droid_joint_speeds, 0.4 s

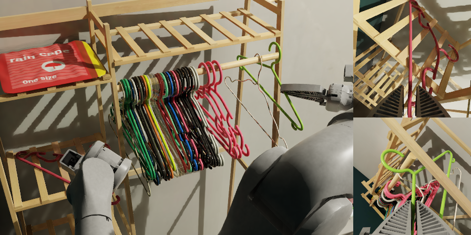R joints -105 -34 38 -110 81 -39 36, 481 -329 216, 83 56 -3, 36 -57 -74, 7. L joints 60 47 15 -108 -112 32 55, 607 233 32, 62 -17 -77, 30 -85 44, 23. Camera -220 573 824, 68 -50 -54, -59 -81 0

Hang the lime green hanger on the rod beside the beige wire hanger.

[0.06, -0.06, -0.01, 0.04, 0.12, -0.13, -0.15, 1.00, -0.10, 0.07, 0.19, 0.08, 0.02, -0.10, -0.10, 0.81]
